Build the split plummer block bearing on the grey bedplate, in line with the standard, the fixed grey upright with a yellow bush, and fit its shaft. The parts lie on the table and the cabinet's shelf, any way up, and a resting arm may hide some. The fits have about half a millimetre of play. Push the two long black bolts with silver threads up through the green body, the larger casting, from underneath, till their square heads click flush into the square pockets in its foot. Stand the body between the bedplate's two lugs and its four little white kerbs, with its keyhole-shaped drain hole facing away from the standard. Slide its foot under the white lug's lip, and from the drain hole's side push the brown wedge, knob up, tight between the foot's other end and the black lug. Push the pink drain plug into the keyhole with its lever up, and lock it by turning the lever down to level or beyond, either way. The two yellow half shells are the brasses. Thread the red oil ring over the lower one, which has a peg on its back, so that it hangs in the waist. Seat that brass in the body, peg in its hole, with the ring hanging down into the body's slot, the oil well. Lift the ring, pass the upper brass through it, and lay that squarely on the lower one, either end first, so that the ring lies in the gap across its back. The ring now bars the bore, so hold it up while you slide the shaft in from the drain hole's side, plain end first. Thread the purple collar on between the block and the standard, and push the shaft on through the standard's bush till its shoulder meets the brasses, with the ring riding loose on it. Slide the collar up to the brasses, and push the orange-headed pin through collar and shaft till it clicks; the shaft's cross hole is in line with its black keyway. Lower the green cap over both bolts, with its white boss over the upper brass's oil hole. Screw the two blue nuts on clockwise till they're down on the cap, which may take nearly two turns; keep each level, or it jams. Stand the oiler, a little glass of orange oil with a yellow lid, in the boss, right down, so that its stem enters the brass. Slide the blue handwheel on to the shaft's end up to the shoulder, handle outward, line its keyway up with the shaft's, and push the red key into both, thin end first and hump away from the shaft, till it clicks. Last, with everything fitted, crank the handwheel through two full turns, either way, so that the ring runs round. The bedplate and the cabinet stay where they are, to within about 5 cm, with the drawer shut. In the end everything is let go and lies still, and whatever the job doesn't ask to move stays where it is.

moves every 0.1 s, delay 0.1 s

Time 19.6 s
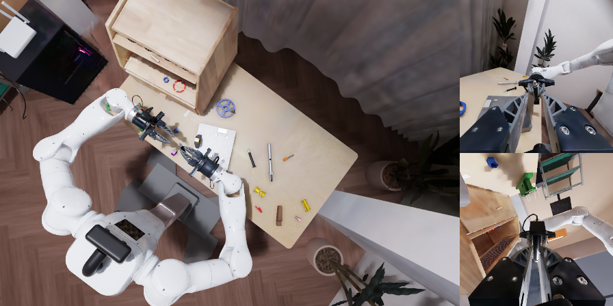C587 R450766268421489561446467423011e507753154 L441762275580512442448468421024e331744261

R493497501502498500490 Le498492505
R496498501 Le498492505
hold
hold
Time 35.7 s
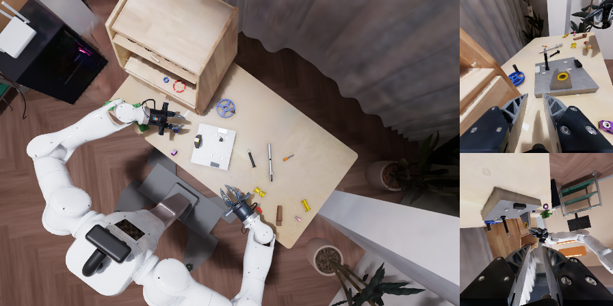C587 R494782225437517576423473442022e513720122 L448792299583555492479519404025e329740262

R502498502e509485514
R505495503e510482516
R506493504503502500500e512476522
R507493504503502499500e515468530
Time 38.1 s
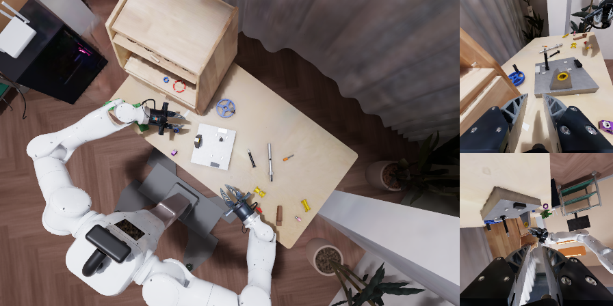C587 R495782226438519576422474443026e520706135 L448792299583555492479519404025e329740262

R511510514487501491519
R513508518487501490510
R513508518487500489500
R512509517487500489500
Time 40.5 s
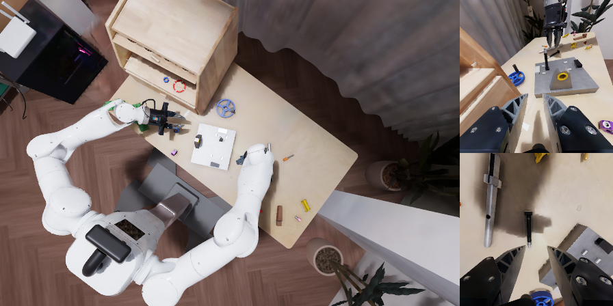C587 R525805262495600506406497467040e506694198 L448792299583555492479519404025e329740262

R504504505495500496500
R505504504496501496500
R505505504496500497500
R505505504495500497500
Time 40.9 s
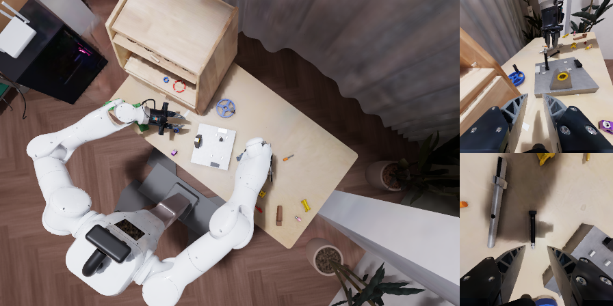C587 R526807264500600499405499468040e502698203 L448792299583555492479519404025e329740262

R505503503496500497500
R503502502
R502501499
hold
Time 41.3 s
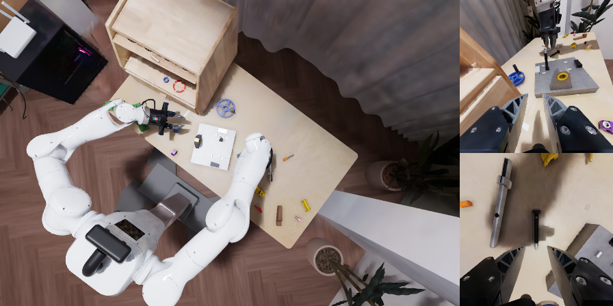C587 R527807265502600497405500467040e500700206 L448792299583555492479519404025e329740262

hold
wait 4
R500510500501500500486
R500518500501500500486
R498520499500500502493
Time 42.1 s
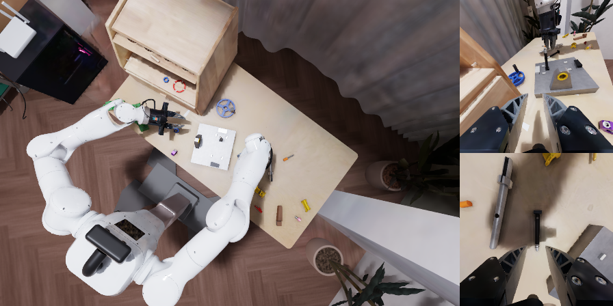C587 R528812264502600497406501467027e500703206 L448792299583555492479519404025e329740262

R499515500
R499512501
R499511500
R499509500
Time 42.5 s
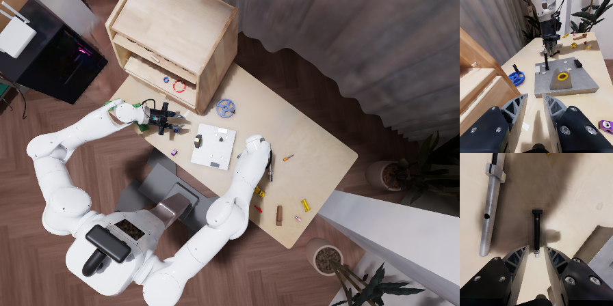C587 R528817264501600497405500467027e500708207 L448792299583555492479519404025e329740262

R499508500
R499508501
R499508501
R499506501
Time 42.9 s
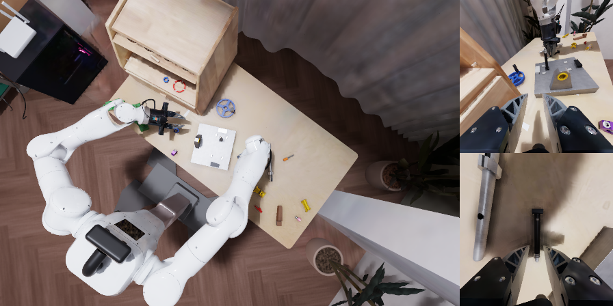C587 R528819264501600497405500467027e499710207 L448792299583555492479519404025e329740262

R499503500
hold
hold
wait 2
R499501500500500500474
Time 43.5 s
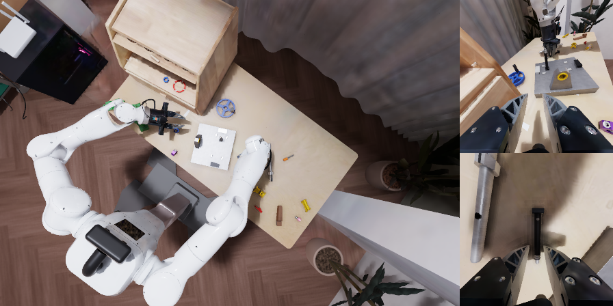C587 R528820265501600497406500467027e499711207 L448792299583555492479519404025e329740262

R499501500500500500474
R499501500500500500488
R499501500500500500490
R499501500500500500490
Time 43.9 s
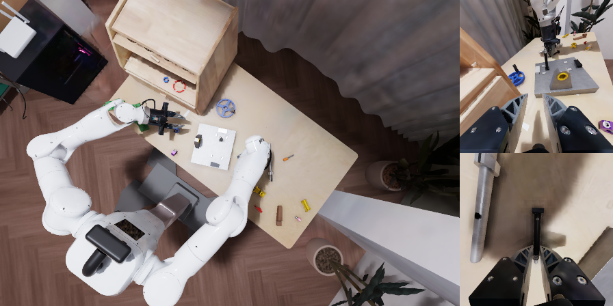C587 R527819264501600497406500467011e500708206 L448792299583555492479519404025e329740262

R499501500500500500490
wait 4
R499489500
R499477500
R496471501508502500490
R490474501515504501490
R481478498517505503490
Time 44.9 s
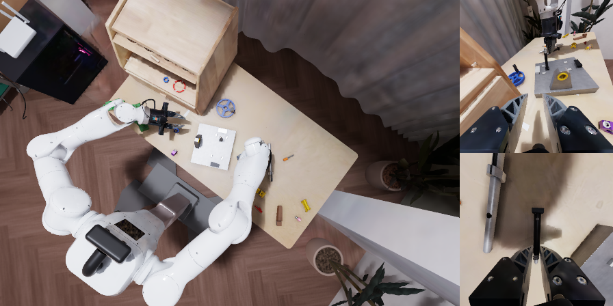C587 R526811264502600507405504470011e505700200 L448792299583555492479519404025e329740262

R478480499518505502490
R478482498518504502490
R478482499518504503490
R479482499518505503490
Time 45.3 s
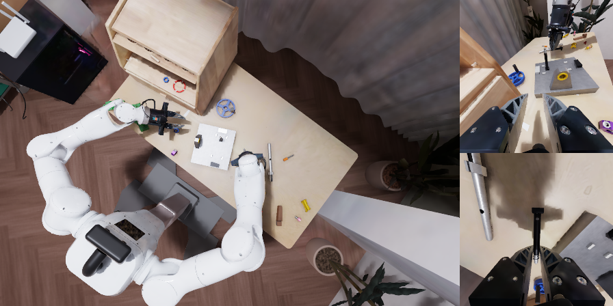C587 R518803264502593537403510480011e514690181 L448792299583555492479519404025e329740262

R480482498518505502490
R480482498518504502490
R481482498518504502490
R482484497518505502490
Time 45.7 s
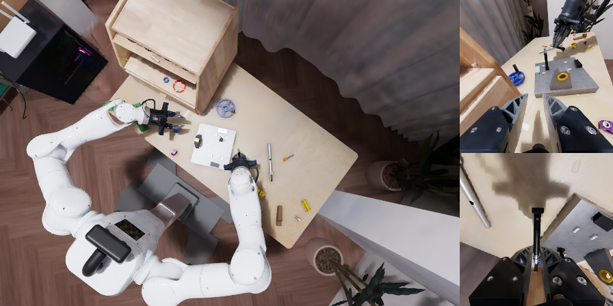C587 R511796264504579561401512490011e519691168 L448792299583555492479519404025e329740262

R481485497517505502490
R481487496517504502490
R481488496518504502490
R482490495517505502490
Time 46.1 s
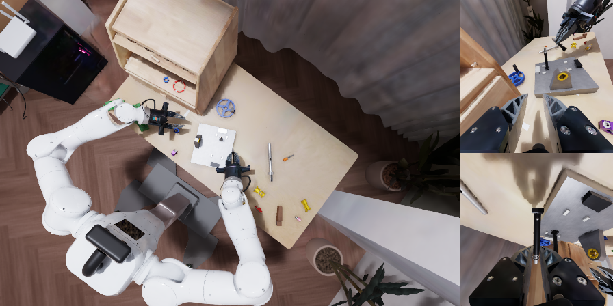C587 R504790264507562578401513498011e521695160 L448792299583555492479519404025e329740262

R482491495517505502490
R482494496517505502490
R482498495516505502490
R481503496516504502490
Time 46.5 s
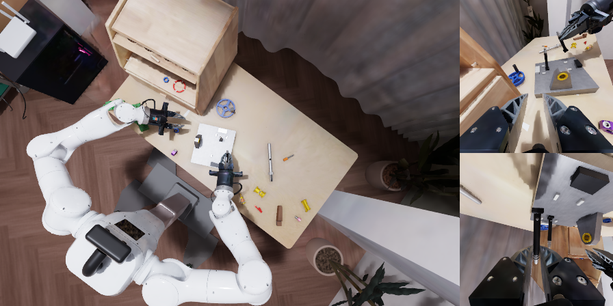C587 R498786263513539591401510509011e522704160 L448792299583555492479519404025e329740262

R481506497517504502490
R484511497515504502490
R486513497512504502490
R489510498510503501490
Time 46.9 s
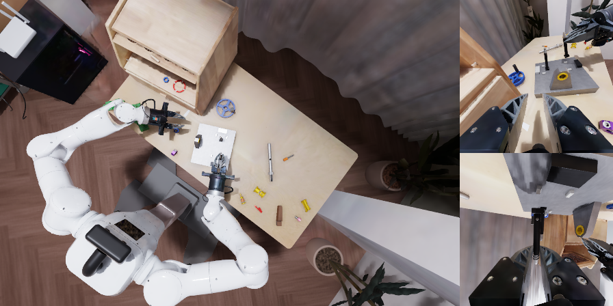C587 R490788262518515597402505517011e521717167 L448792299583555492479519404025e329740262

R494506499505501501490
R497505500504502501490e497518496
R496503501506502500490e496522495
R497506499506503500490
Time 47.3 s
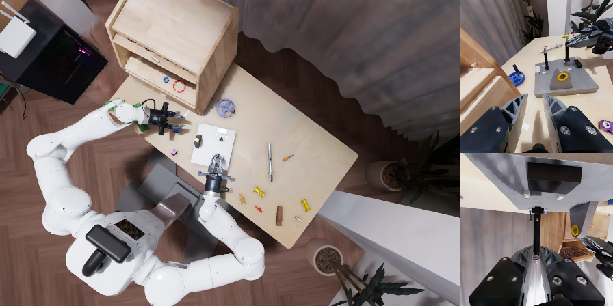C587 R488790262519509598402503519011e519725168 L448792299583555492479519404025e329740262

R497505499506502500490
R495505500506501501490
R497504500505502501490e494522492
R498502500503501500490e496515490
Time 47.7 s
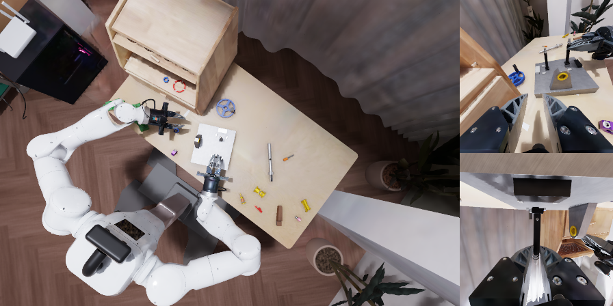C587 R485791262521501598402500521011e517732168 L448792299583555492479519404025e329740262

R503501499
R503500500
R502499500
R502499500
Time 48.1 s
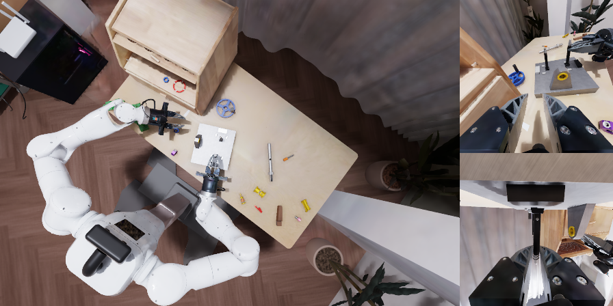C587 R486792261522500598402500522011e516735166 L448792299583555492479519404025e329740262

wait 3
R501503500
R501506500499500499490
R499508500
R498507500499499499490e498508493
R498506499e498508491
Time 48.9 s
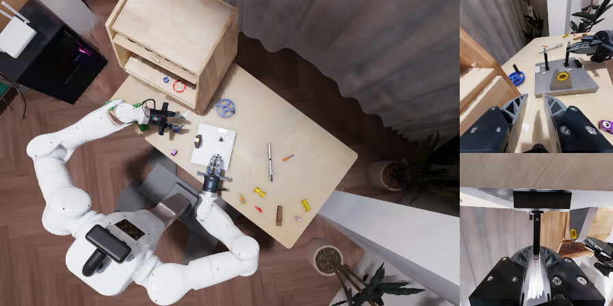C587 R486794262521500598402502521011e516736166 L448792299583555492479519404025e329740262

R502503499
hold
hold
hold
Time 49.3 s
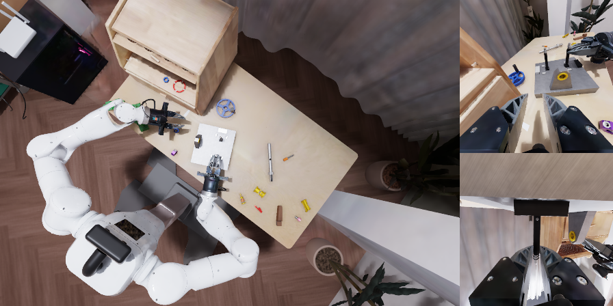C587 R486795261521500598402502521012e515737164 L448792299583555492479519404025e329740262

hold
R499501500500500500514
R499501500500500500514
R499500500500500500511
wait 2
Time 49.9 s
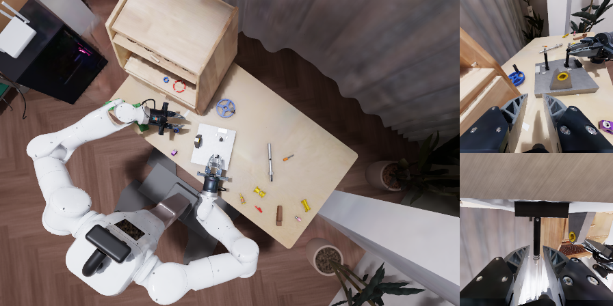C587 R486795261521500598402502521024e515738164 L448792299583555492479519404025e329740262

hold
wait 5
R498500489 L498502494504505506533
R496500478 L497504488508509512533
R505499470496498500500 L497502486509511513519
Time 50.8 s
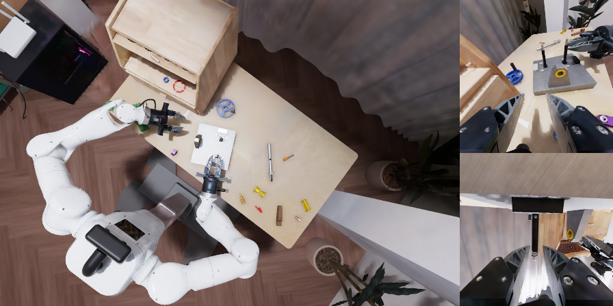C587 R485794256520500598402502520024e517734158 L447793297575565490468523408056e330738264

R514495469493496500500 L496503486508511513500
R525489474491495500500e511464454 L494503491507509511500
R527487479490494500500e507461450 L493502492506508509500
R530485482492494500500 L492503494506507508500
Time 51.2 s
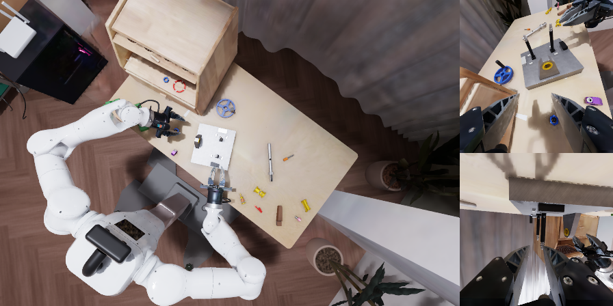C587 R493790246510514599401504510024e519723142 L444794293563577489453526416057e332736267

R529485482492494500500 L490503496506507509500
R531485481491494500500 L487503497505507509500
R530484481492494500500 L488502499505507508500
R531483482492495499500 L485503501506507509500
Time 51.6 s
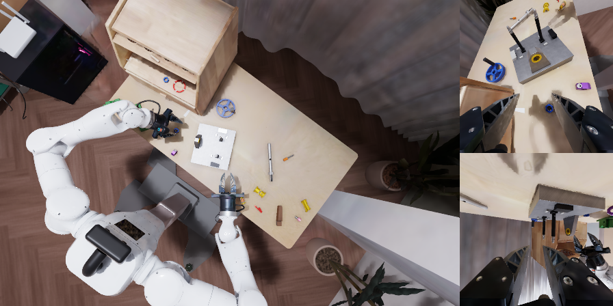C587 R502786238500526597400504499024e515714124 L439796293552584489443525422057e333734268

R531483482492495499500 L484503501506507509500
R531481484493495500500 L483502501506506509500
R522488491497498500500 L477503503507508511500
R511493498 L472504505508510513500
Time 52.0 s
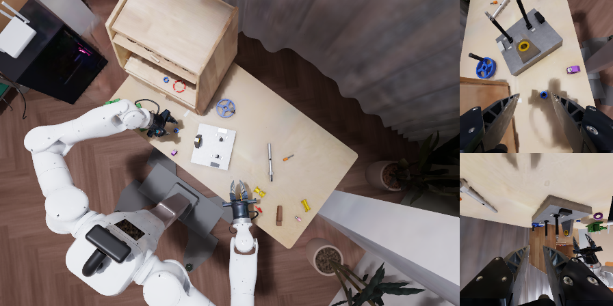C587 R512781232493536593400503491024e507711110 L429797294536593494429522433057e333730269

L469504507508510513500
L467503508508510512500
L479502506505506507500
L479502507504505507500
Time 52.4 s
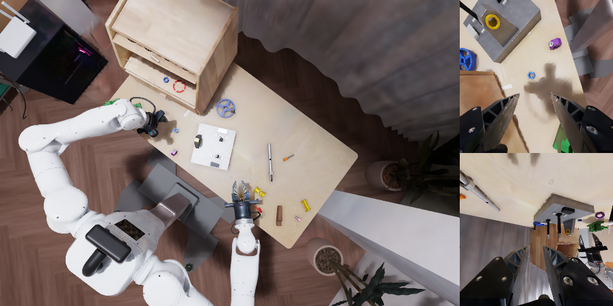C587 R512781232493536593400503491024e506712109 L418798298521598500419517444057e331727269

L471503510506508509500
L472502510505507508500
L472502510505506508500
L469502513506506509500
